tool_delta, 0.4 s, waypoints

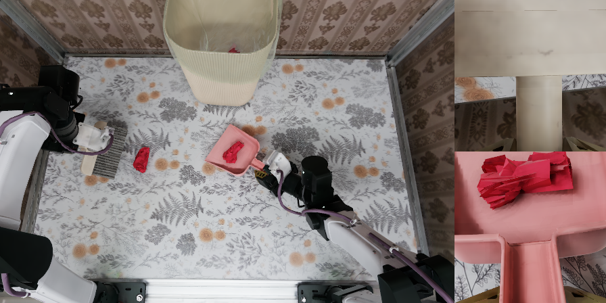R 98 705 133, -68 55 49, 60 2 80, 25. L -413 612 189, -42 91 0, -10 -4 -99, 20. Camera 750, 0 97 25, 100 0 0

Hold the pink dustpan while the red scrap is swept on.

R533456538542501470475 L500500500500500500480
